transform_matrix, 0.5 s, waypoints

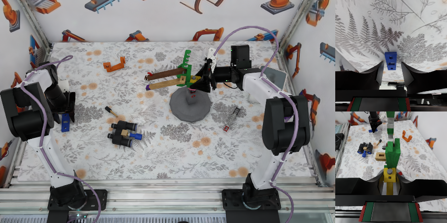R 405 -110 164, 18 94 -29, 98 -19 0, 34. L 323 411 16, 0 1 -100, 14 -99 -1, 54. Camera -177 -3 948, 50 -1 -87, 0 -100 1
right matrix: 0.059 0.981 0.183 0.405 0.289 -0.192 0.938 -0.110 0.956 -0.003 -0.295 0.164; gripper: 0.034
left matrix: 0.990 0.138 0.005 0.323 0.138 -0.990 0.007 0.411 0.006 -0.006 -1.000 0.016; gripper: 0.054

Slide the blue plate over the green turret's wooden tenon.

right matrix: 0.062 0.981 0.183 0.405 0.287 -0.193 0.938 -0.110 0.956 -0.005 -0.294 0.164; gripper: 0.000
left matrix: 0.990 0.143 0.005 0.323 0.143 -0.990 0.007 0.412 0.006 -0.006 -1.000 0.015; gripper: 0.055
